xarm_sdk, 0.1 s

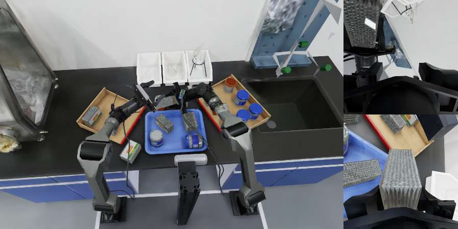R 489 20 159, 25 72 -65, 78 25 57, 46. L 476 82 269, 64 -77 -2, 69 56 45, 69. Camera -174 33 1032, 55 -2 -83, -5 -100 -1
right.set_servo_cartesian([489.0, 20.3, 159.0, 138.5, -29.9, 131.6])
right.set_gripper_position(458)
left.set_servo_cartesian([475.9, 82.4, 269.2, 92.4, 63.3, 41.7])
left.set_gripper_position(687)

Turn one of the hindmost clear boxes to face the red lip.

right.set_servo_cartesian([487.1, 25.1, 164.7, 137.8, -33.0, 131.5])
right.set_gripper_position(283)
left.set_servo_cartesian([470.0, 91.6, 242.9, 101.4, 59.2, 44.8])
left.set_gripper_position(692)
